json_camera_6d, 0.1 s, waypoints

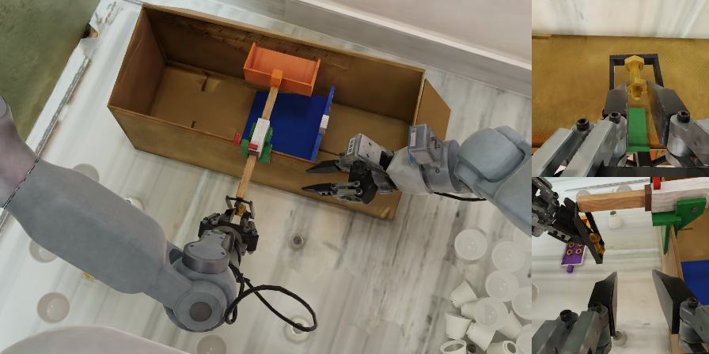R 73 5 1028, -81 9 57, 21 -88 42, 31. L -44 61 1058, 14 -28 95, -97 -22 7, 17. Camera 1211, 0 -30 -95
{"right": {"position": [0.073, 0.005, 1.028], "rotation": [-0.544, -0.463, -0.700, 0.205, -0.882, 0.424], "gripper": 0.031}, "left": {"position": [-0.044, 0.061, 1.058], "rotation": [-0.191, 0.932, 0.307, -0.972, -0.223, 0.074], "gripper": 0.017}}

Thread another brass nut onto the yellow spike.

{"right": {"position": [0.073, 0.004, 1.028], "rotation": [-0.548, -0.454, -0.703, 0.193, -0.886, 0.422], "gripper": 0.032}, "left": {"position": [-0.044, 0.061, 1.058], "rotation": [-0.192, 0.932, 0.307, -0.972, -0.224, 0.072], "gripper": 0.031}}
